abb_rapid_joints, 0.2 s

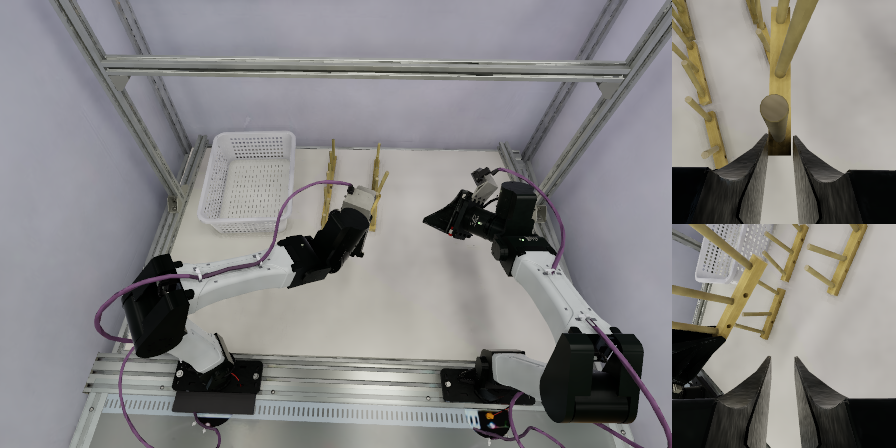R joints 2 68 45 -5 -40 26, 321 -175 217, 65 67 -36, 32 -67 -67, 16. L joints -57 85 60 -5 -30 -16, 298 -7 196, 83 -35 -44, -39 -92 -1, 18. Camera -181 15 928, 56 3 -83, 4 -100 -1
T_ROB_R: MoveAbsJ [1.6,67.5,44.6,-5.2,-40.2,26.3], vmax, fine, tool0;
T_ROB_R: g_MoveTo 16.0;
T_ROB_L: MoveAbsJ [-57.2,84.8,59.8,-4.6,-30.1,-15.7], vmax, fine, tool0;
T_ROB_L: g_MoveTo 17.6;

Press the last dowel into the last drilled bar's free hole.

T_ROB_R: MoveAbsJ [1.6,67.5,44.6,-5.3,-40.2,26.3], vmax, fine, tool0;
T_ROB_R: g_MoveTo 15.2;
T_ROB_L: MoveAbsJ [-62.0,90.1,64.5,-9.6,-42.8,-25.1], vmax, fine, tool0;
T_ROB_L: g_MoveTo 0.0;
